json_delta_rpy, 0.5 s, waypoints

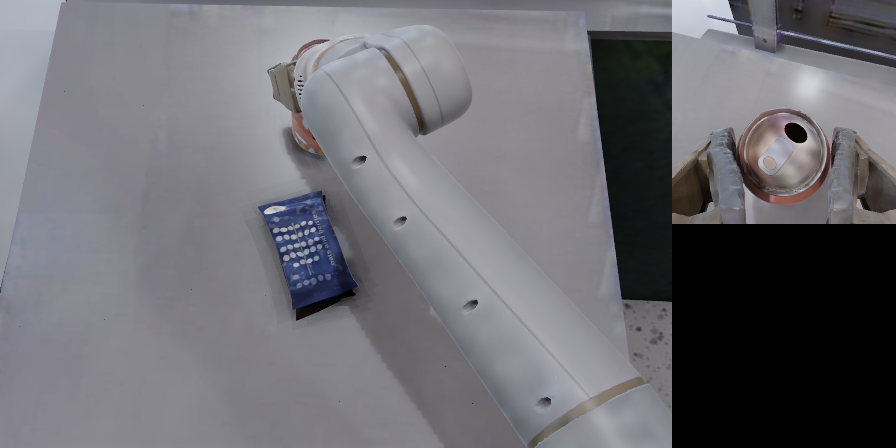R 840 56 91, 67 25 -70, 35 -93 0, 79. Camera 153 -10 926, 52 4 -85, 7 -100 0

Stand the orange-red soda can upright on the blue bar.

{"arm": {"position": {"x": -0.2, "y": -0.2, "z": 47.4}, "grip": 0.40}}
